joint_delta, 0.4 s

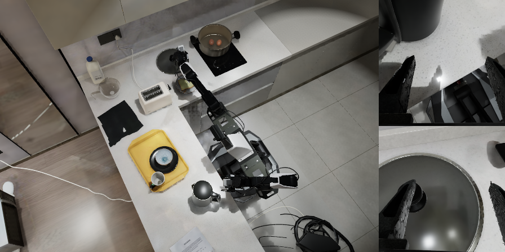R joints -87 121 -61 -32 -6 29, 22 -857 116, -24 -89 -39, -97 26 -1, 76. L joints -30 53 -24 -8 1 -1, 245 218 117, 59 -46 -66, -44 -87 21, 73. Camera 661 593 1967, -20 -40 -89, -89 45 0

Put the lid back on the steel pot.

R611500557415409535499
